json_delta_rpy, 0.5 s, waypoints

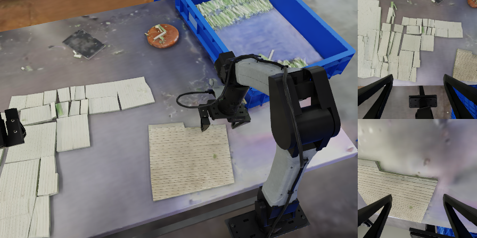R 300 -228 47, -2 20 -98, -11 -97 -20, 98. L 271 289 306, 44 -3 -90, -2 -100 2, 98. Camera -109 31 813, 52 -17 -84, -31 -95 0

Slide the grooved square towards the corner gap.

{"right": {"position": {"x": 8.5, "y": -2.1, "z": -2.8}, "rotation": {"roll": -0.1, "pitch": -2.0, "yaw": -9.0}}, "left": {"position": {"x": 0.0, "y": 0.0, "z": 0.1}}}
